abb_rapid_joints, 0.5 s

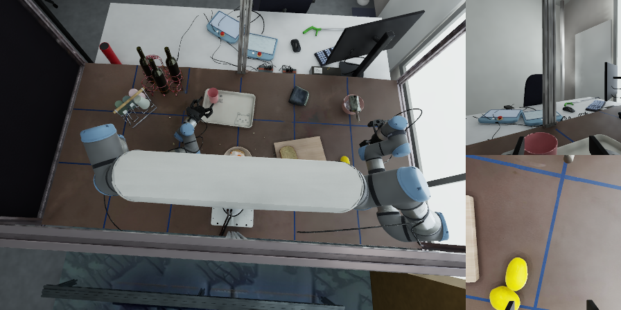R joints 85 -106 107 -92 132 -7, 362 -799 194, -10 -4 -99, 20 -98 2, 88. L joints -31 -119 -87 -1 55 155, 643 207 162, 86 -50 1, -50 -86 0, 87. Camera -143 13 1584, 28 1 -96, 5 -100 1
T_ROB_R: MoveAbsJ [84.5,-106.0,107.5,-91.9,131.6,-6.9], vmax, fine, tool0;
T_ROB_R: g_MoveTo 87.5;
T_ROB_L: MoveAbsJ [-31.1,-118.6,-87.4,-0.9,54.7,155.5], vmax, fine, tool0;
T_ROB_L: g_MoveTo 86.9;

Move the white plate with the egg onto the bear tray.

T_ROB_L: MoveAbsJ [-29.7,-116.9,-92.4,2.1,53.6,156.2], vmax, fine, tool0;
T_ROB_L: g_MoveTo 87.6;
